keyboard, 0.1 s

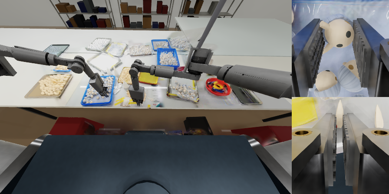R -54 601 321, 1 100 -2, 97 -2 -23, 4. L -335 587 404, 6 100 0, 13 -1 -99, 23. Base. Head 0 57. Camera 618, 1 84 54, 100 -1 0

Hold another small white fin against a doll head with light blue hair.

R> d4 r15 x4 L> d1 r15 s4 x5
